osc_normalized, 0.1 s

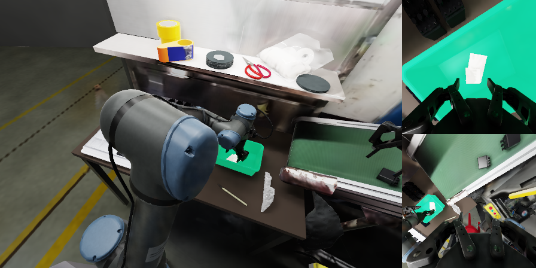R 378 -370 404, 0 0 -100, -65 -76 0, 60. L 524 6 40, 0 0 -100, -51 -86 0, 71. Camera -6 20 778, 63 19 -75, 33 -94 3

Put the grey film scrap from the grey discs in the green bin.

[0.000, 0.000, 0.000, 0.000, 0.000, 0.000, -0.37, 0.003, -0.001, 0.000, 0.000, 0.000, 0.000, -0.62]
